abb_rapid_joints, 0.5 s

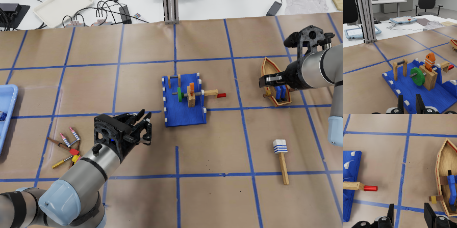R joints 77 -88 124 -149 -75 -16, 556 -290 170, 40 17 -90, 14 -98 -13, 44. L joints -99 -113 -147 53 72 8, 471 85 159, 79 -43 -44, -47 -88 1, 21. Camera 226 -16 698, 41 4 -91, -2 -100 -5
T_ROB_R: MoveAbsJ [77.5,-88.0,123.8,-148.8,-75.0,-16.2], vmax, fine, tool0;
T_ROB_R: g_MoveTo 44.0;
T_ROB_L: MoveAbsJ [-98.5,-112.9,-147.1,52.6,72.0,8.4], vmax, fine, tool0;
T_ROB_L: g_MoveTo 20.5;

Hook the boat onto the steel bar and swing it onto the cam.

T_ROB_R: MoveAbsJ [64.7,-75.7,131.2,-179.0,-68.1,-29.8], vmax, fine, tool0;
T_ROB_R: g_MoveTo 44.2;
T_ROB_L: MoveAbsJ [-96.7,-115.3,-148.2,56.8,69.7,10.3], vmax, fine, tool0;
T_ROB_L: g_MoveTo 20.3;
